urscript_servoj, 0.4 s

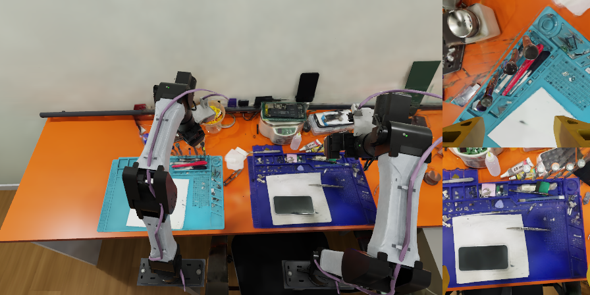R joints -13 77 97 -82 -5 -12, 277 -280 318, 48 -2 -88, 0 -100 2, 94. L joints -8 109 113 -83 0 40, 389 177 220, 19 -3 -98, -73 -67 -12, 49. Camera -114 48 937, 53 3 -84, 2 -100 -2
servoj([-0.2351, 1.3377, 1.7004, -1.4354, -0.0903, -0.2108]) # right
rq_move(0) # right
servoj([-0.1346, 1.9085, 1.9806, -1.4526, 0.0047, 0.7053]) # left
rq_move(124) # left

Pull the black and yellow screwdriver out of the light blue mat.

servoj([-0.2068, 2.0920, 2.0429, -1.4194, -0.0287, 0.8344]) # left
rq_move(135) # left
